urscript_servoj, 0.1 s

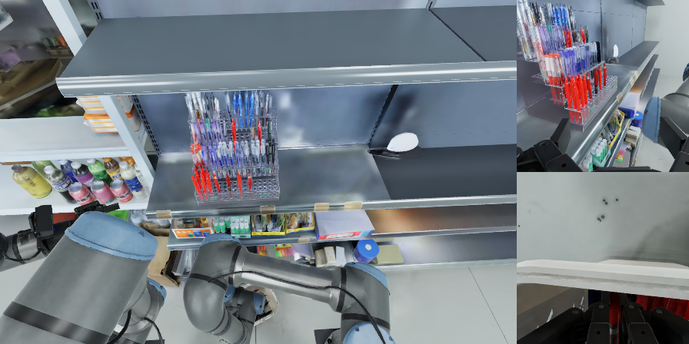R joints -17 -182 -101 6 100 -41, 201 45 80, -21 -8 -98, 90 37 -22, 10. L joints -19 -75 -125 -146 47 169, 326 290 884, 41 -89 -18, -91 -42 0, 88. Camera -44 -58 1525, 62 -3 -78, -5 -100 -1
servoj([-0.3005, -3.1822, -1.7693, 0.1047, 1.7510, -0.7189]) # right
rq_move(226) # right
servoj([-0.3363, -1.3062, -2.1834, -2.5464, 0.8216, 2.9531]) # left
rq_move(0) # left

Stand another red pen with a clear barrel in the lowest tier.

servoj([-0.3204, -3.1495, -1.8040, 0.1038, 1.7475, -0.7384]) # right
rq_move(255) # right
